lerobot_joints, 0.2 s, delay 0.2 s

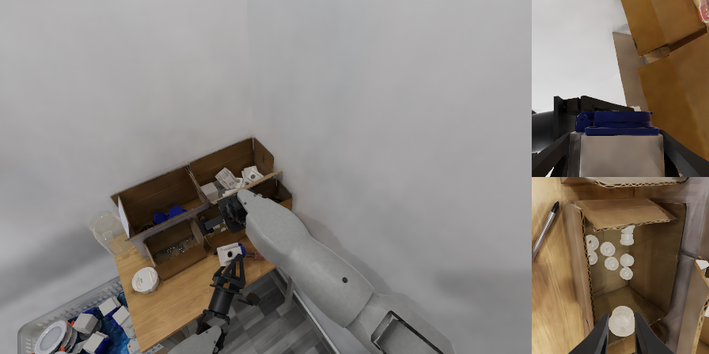R joints -29 -2 49 78 67 -15 67, 605 172 146, 39 28 -88, 75 45 48, 20. L joints -8 31 -37 -85 -87 34 -34, 489 151 105, 93 -28 24, 34 44 -83, 64. Torso joints -205. Base. Camera 158 57 836, 67 1 -75, 1 -100 0
{"right_j1.pos": -28.6, "right_j2.pos": -2.4, "right_j3.pos": 48.6, "right_j4.pos": 77.9, "right_j5.pos": 67.4, "right_j6.pos": -15.1, "right_j7.pos": 66.6, "right_grip.pos": 22, "left_j1.pos": -8.4, "left_j2.pos": 31.1, "left_j3.pos": -36.7, "left_j4.pos": -85.1, "left_j5.pos": -86.7, "left_j6.pos": 33.9, "left_j7.pos": -33.6, "left_grip.pos": 72, "t1.pos": -205.0, "forward.pos": 0.0, "left.pos": 0.0, "turn_left.pos": 0.0}

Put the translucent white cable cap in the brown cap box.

{"right_j1.pos": -31.2, "right_j2.pos": 0.0, "right_j3.pos": 49.8, "right_j4.pos": 70.3, "right_j5.pos": 67.6, "right_j6.pos": -12.4, "right_j7.pos": 64.3, "right_grip.pos": 9, "left_j1.pos": -8.4, "left_j2.pos": 31.3, "left_j3.pos": -36.5, "left_j4.pos": -85.4, "left_j5.pos": -86.5, "left_j6.pos": 33.8, "left_j7.pos": -33.3, "left_grip.pos": 26, "t1.pos": -205.0, "forward.pos": -0.3, "left.pos": 0.1, "turn_left.pos": 0.0}
